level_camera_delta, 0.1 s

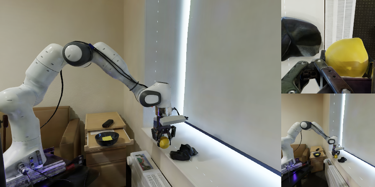R 137 388 805, 5 100 -2, -95 4 -31, 62. Camera 479, 0 13 99, 100 -1 0

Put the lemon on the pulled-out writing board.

R454489521500504500461
